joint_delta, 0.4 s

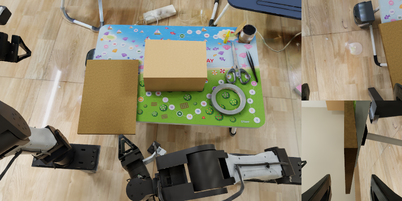R joints 104 144 54 78 73 100, 59 131 7, 86 51 -6, -4 -5 -100, 45. L joints 39 76 80 -78 21 44, 240 430 232, 42 -11 -90, -15 -99 5, 90. Camera -116 -6 754, 39 7 -92, 7 -100 -5

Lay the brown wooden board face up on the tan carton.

R464506525494444474501 L500500499500500500501
